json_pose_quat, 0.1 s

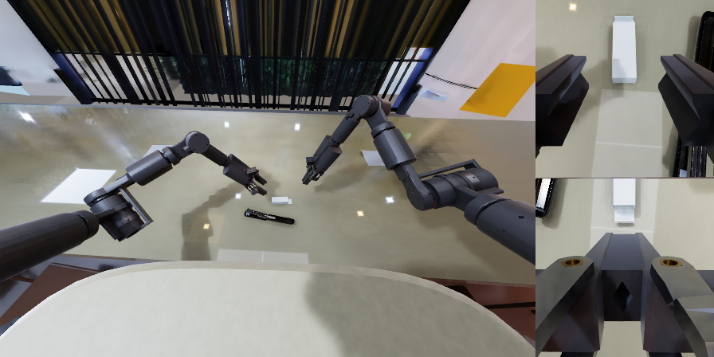R 599 -153 161, -1 31 -95, 100 5 1, 0. L 588 29 118, 4 -67 -75, -100 -5 -1, 45. Base. Head 0 49. Camera 119 -1 708, 66 2 -75, 3 -100 0
{"right": {"position": [0.599, -0.153, 0.161], "rotation": [0.112, -0.680, -0.716, -0.110], "gripper": 0.000}, "left": {"position": [0.588, 0.029, 0.118], "rotation": [0.242, 0.677, -0.643, 0.262], "gripper": 0.045}, "base": [0.000, 0.000, 0.000], "head": [-0.001, 0.850]}

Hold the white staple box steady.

{"done": true}
